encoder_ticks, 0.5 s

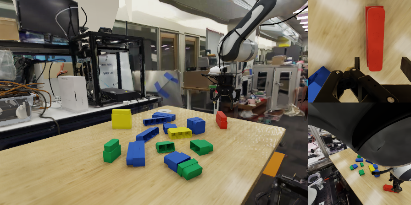R joints -52 50 30 -96 -29 135 -143, 587 -283 98, -4 5 -100, -74 -67 -1, 69. Camera 106 499 316, 79 -58 -21, -59 -81 -1
1452,2615,2385,951,1723,3585,421,69

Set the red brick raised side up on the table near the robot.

1468,2628,2370,968,1692,3611,409,69
